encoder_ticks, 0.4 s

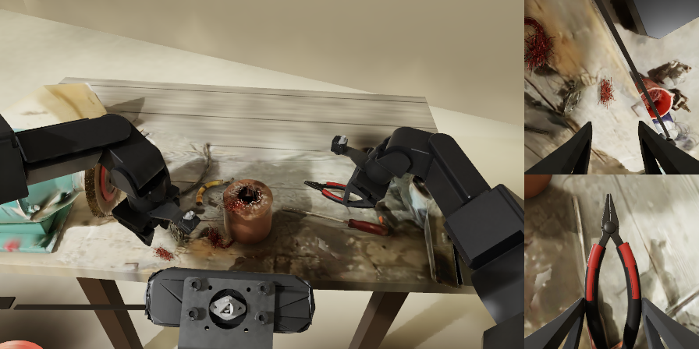R joints -57 27 48 -49 -49 54 64, 577 -200 70, 17 36 -92, 91 -41 1, 53. L joints 79 -36 -95 83 51 -67 -56, 434 180 94, -1 -1 -100, -88 48 0, 42. Camera -23 -16 729, 70 1 -72, 4 -100 3
1394,2353,2594,1490,1488,2666,2771,53,2943,1638,969,2988,2626,1281,1411,42

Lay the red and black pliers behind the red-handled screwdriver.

1341,2258,2598,1667,1559,2613,2683,42,2943,1638,969,2988,2626,1281,1411,44
